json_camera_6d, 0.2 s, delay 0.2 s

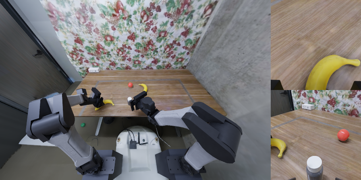R -12 101 631, -59 -39 71, 79 -44 42, 74. L -311 126 712, 49 2 87, 74 52 -43, 34. Camera 618, -1 -69 -72
{"right": {"position": [-0.012, 0.101, 0.631], "rotation": [-0.148, -0.807, -0.572, 0.794, -0.442, 0.418], "gripper": 0.074}, "left": {"position": [-0.311, 0.126, 0.712], "rotation": [0.464, -0.853, -0.238, 0.740, 0.521, -0.425], "gripper": 0.034}}

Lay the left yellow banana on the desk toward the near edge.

{"right": {"position": [-0.013, 0.110, 0.638], "rotation": [-0.169, -0.813, -0.557, 0.786, -0.452, 0.422], "gripper": 0.074}, "left": {"position": [-0.313, 0.125, 0.711], "rotation": [0.475, -0.841, -0.260, 0.734, 0.541, -0.411], "gripper": 0.023}}
